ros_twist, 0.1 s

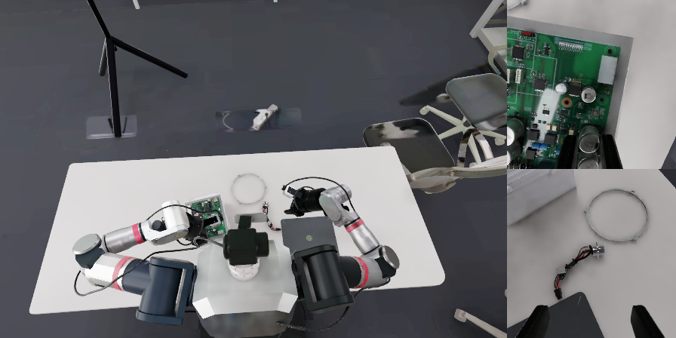R 345 -203 171, 26 56 -78, 90 -43 0, 73. L 231 177 177, 8 -24 -97, -94 -35 1, 19. Camera -134 -23 1327, 50 -2 -87, -6 -100 -1

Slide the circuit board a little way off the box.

right_twist: {linear: {x: 0.102, y: 0.061, z: -0.066}, angular: {x: 0.01, y: 0.03, z: -0.58}}
right_gripper: {position: 0.065}
left_twist: {linear: {x: 0.004, y: 0.069, z: 0.005}, angular: {x: 0.05, y: 0.02, z: -0.74}}
left_gripper: {position: 0.007}
